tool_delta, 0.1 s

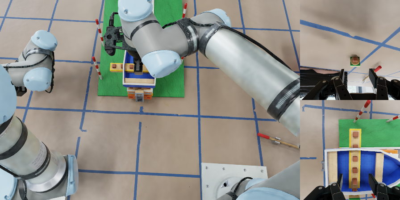R -28 678 430, 0 99 15, 3 -15 99, 59. L -543 828 402, -67 71 -21, 30 0 -95, 59. Camera 900, 1 92 39, 100 -1 0

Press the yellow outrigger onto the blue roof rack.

R500500500500500500501 L501501505500500500501
